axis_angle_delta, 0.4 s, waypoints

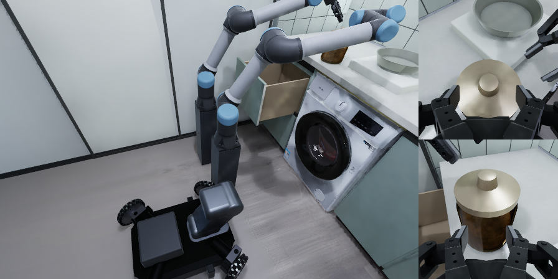R 764 -103 1015, 27 77 -59, 95 -33 1, 49. L 774 30 1074, 49 -46 -74, -68 -73 0, 70. Camera -381 -1042 1438, 22 68 -70, 95 -31 0

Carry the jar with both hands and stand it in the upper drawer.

right position: 0.1 0.5 -0.9; rotation: 0.16 0.99 0.01 0.2; gripper: 4.2
left position: 0.8 -1.0 -1.6; rotation: 0.26 0.32 -0.91 0.1; gripper: 7.0
